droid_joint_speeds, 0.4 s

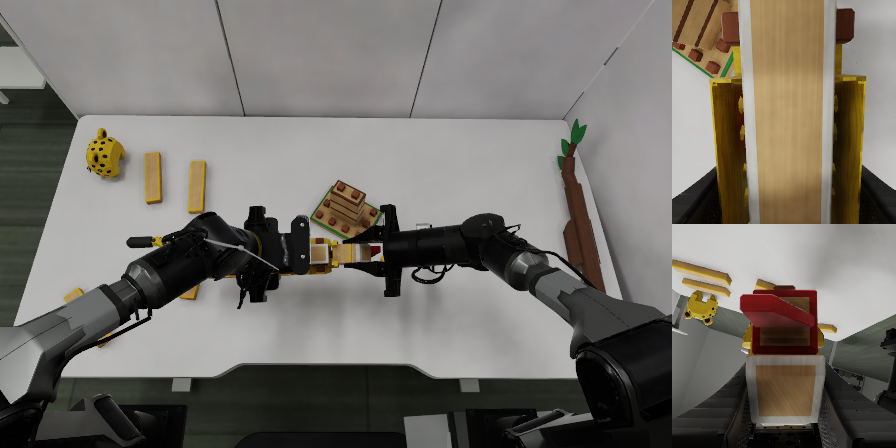R joints 19 96 -48 79 50 40, 277 -37 171, 12 83 -54, -96 -5 -29, 31. L joints -41 86 -58 7 45 44, 271 96 167, 30 -19 -93, -95 -6 -30, 63. Camera 4 -2 856, 43 -1 -90, 2 -100 2

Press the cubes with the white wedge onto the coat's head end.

[0.05, 0.01, -0.02, 0.04, 0.03, 0.01, 1.00, -0.02, 0.01, -0.01, -0.03, -0.04, 0.00, 0.78]
